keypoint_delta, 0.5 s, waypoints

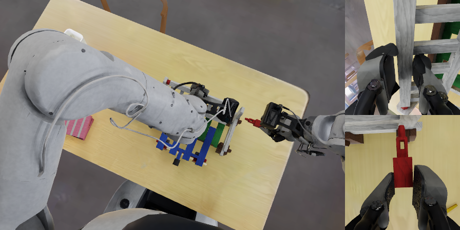R 296 774 154, -56 79 25, 41 1 91, 20. L 84 762 255, 22 83 52, -31 56 -76, 16. Camera 920, 0 97 24, 100 0 0

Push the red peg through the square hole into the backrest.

R493489518510501520493500483 L500500500505491513495509488
